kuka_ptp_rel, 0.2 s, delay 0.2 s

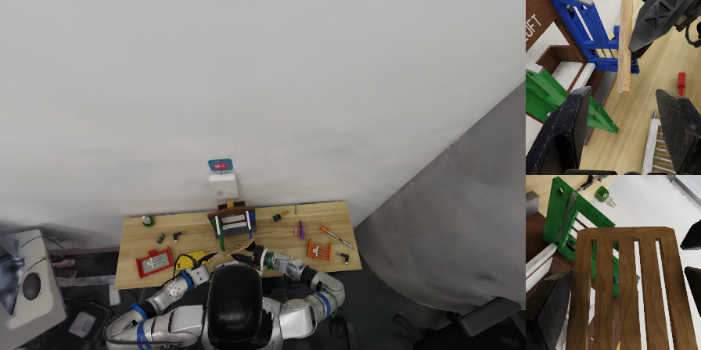R joints -34 -46 62 -6 -93 -3 -21, 224 27 154, 29 93 -21, -56 34 76, 76. L joints 17 75 -23 -30 -16 -18 -2, 181 96 182, 58 -72 -38, -81 -47 -35, 43. Camera 30 -40 1205, 43 -2 -90, -1 -100 2

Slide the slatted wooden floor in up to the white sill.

R: GRIP(34.5)
L: PTP_REL {A1 0.03, A2 -0.02, A3 0.01, A4 -0.07, A5 0.02, A6 0.05, A7 0.01}
L: GRIP(44.8)
